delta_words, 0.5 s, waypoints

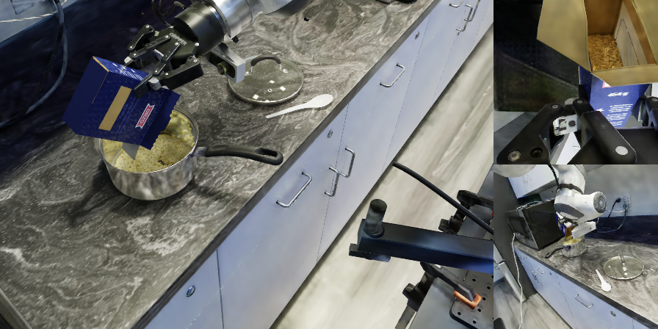R -177 480 597, -71 23 -66, 68 1 -73, 44. Camera 699, 0 75 67, 100 0 0

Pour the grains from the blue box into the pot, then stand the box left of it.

R left 2 down 5 away 1 tipaway 0 close 40
